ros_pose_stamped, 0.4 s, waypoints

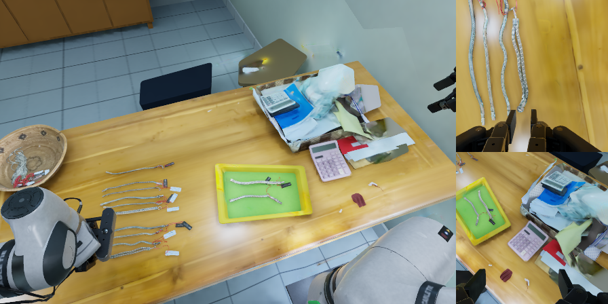R 306 -629 392, 36 31 -88, 63 -78 -2, 89. L 319 287 65, 1 1 -100, -97 23 -1, 23. Camera 2 1 862, 55 -18 -82, -32 -95 0
right_pose: {position: {x: 0.3065, y: -0.6294, z: 0.3924}, orientation: {x: -0.914, y: -0.320, z: -0.231, w: 0.091}}
right_gripper: {position: 0.0890}
left_pose: {position: {x: 0.3193, y: 0.2869, z: 0.0646}, orientation: {x: -0.622, y: 0.783, z: -0.002, w: 0.007}}
left_gripper: {position: 0.0227}

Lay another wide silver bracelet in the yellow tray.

right_pose: {position: {x: 0.3067, y: -0.6301, z: 0.3926}, orientation: {x: -0.914, y: -0.321, z: -0.232, w: 0.089}}
left_pose: {position: {x: 0.3166, y: 0.2661, z: 0.0226}, orientation: {x: -0.628, y: 0.778, z: 0.000, w: 0.004}}
left_gripper: {position: 0.0221}
